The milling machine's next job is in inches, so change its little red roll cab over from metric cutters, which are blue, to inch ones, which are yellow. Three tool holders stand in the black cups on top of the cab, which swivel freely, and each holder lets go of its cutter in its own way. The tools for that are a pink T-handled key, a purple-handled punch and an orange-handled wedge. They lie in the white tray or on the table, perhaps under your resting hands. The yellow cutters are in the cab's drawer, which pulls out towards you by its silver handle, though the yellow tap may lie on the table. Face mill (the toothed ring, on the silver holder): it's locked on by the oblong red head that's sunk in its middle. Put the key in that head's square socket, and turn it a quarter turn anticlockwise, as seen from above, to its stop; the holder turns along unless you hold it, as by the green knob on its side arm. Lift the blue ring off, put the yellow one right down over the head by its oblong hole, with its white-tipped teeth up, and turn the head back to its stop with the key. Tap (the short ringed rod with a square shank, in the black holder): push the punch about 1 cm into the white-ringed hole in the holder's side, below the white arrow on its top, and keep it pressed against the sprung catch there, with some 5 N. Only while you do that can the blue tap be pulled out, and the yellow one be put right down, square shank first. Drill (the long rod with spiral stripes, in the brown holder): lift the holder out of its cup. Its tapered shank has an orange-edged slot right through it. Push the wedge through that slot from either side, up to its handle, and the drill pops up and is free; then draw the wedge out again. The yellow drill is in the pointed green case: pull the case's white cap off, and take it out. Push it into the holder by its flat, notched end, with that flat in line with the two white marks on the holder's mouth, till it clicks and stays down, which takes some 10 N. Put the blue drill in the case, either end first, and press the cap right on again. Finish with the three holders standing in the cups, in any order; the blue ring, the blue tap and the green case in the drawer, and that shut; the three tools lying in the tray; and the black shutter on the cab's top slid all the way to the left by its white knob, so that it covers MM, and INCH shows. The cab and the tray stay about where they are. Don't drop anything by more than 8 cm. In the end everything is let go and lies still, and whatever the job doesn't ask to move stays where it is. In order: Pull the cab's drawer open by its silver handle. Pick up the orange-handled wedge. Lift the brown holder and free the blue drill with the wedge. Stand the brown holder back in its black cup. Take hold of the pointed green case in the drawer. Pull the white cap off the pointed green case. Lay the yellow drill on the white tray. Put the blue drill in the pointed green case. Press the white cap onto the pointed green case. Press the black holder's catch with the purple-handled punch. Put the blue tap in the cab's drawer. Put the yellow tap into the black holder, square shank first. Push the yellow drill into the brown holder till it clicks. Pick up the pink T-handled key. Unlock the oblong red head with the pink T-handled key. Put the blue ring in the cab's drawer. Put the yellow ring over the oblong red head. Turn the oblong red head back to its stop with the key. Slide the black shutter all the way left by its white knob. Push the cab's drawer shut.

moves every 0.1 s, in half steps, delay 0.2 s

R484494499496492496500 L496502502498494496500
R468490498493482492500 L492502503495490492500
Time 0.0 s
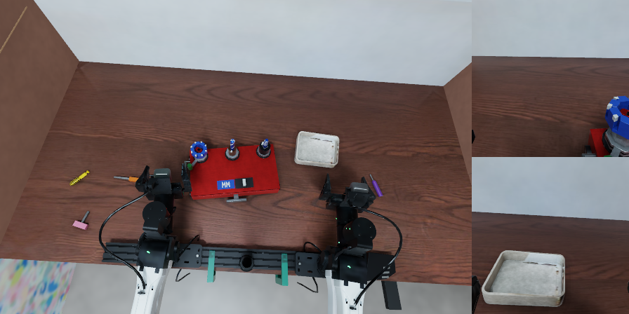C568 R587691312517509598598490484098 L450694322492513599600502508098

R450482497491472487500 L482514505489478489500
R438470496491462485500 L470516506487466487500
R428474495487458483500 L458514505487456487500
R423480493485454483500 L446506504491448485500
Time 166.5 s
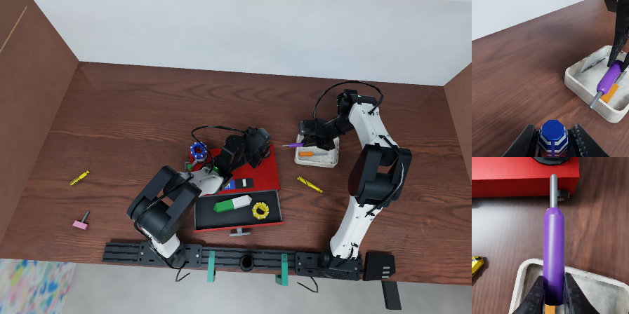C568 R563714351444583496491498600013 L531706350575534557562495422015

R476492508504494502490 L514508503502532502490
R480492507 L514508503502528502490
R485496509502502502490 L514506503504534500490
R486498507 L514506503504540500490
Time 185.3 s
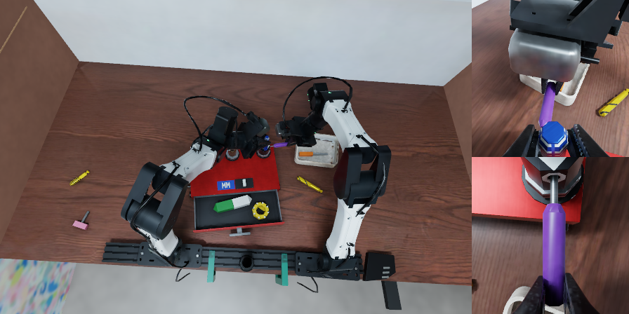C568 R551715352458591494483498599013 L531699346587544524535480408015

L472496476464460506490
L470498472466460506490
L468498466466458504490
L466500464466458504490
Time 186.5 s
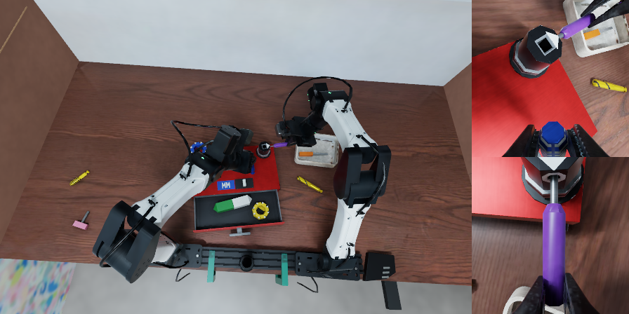C568 R551715352458591494483498599013 L516704330559573533580450467015

L457510455468458506490
L455512455468460506490
L455512457468458506490
L453512457470458506490
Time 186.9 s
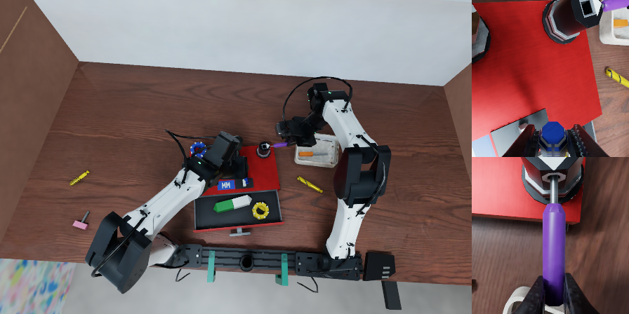C568 R551715352458591494483498599013 L510707322550582529586450494015

L453512453468458506490
L455514451466458504490
L459512449464460502490
L460514446464460500490
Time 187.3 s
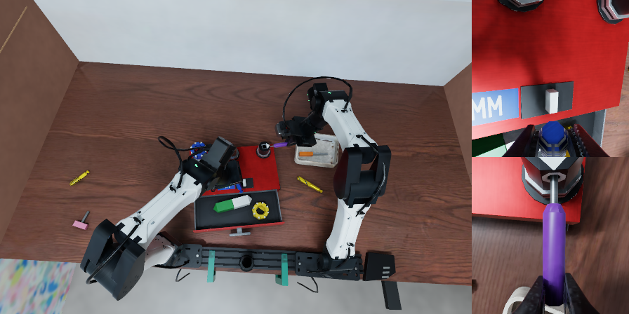C568 R551715352458591494483498599013 L503709315541589521587455520015

L460514444464460502490
L456514445464458502490
L454516447464458504490
L454516447464458504490
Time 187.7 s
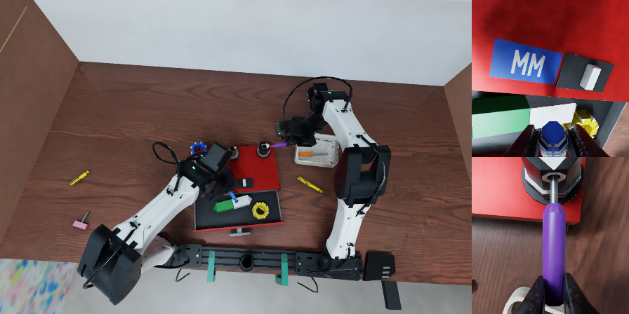C568 R551715352458591494483498599013 L497712306534594511582465545015

L456516445464458504490
L456516443464458502490
L456516443464458502490
L458516441462460504490
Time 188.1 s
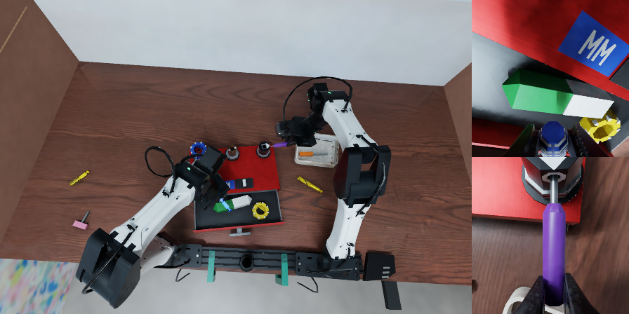C568 R551715352458591494483498598013 L490715299528596499572480566015

L462518442464466504490
L469518448470472502490
L477516457476478502490
L486518467482484499490
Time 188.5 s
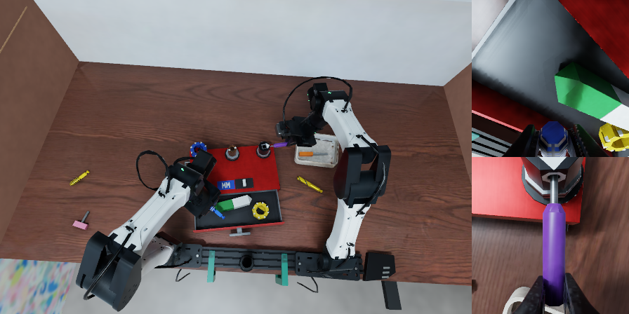C568 R551715352458591494483498598013 L484717291526596487559495580015

L490520475488488499490
L490522477488492499490
L493522480490494499490
L495518484492494499490
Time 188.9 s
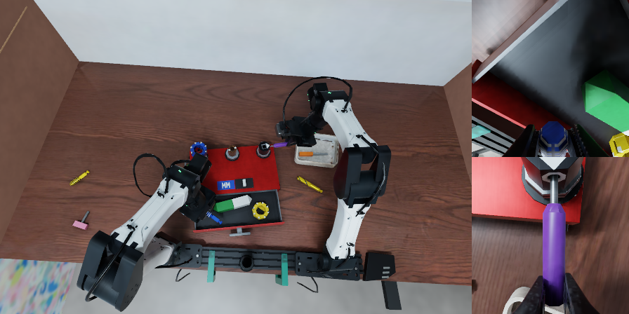C568 R551715352458591494483498598013 L482720288526595482554501584015

L499512490496496498490
L502506498500496496490
L504502502502498496490
L502502498
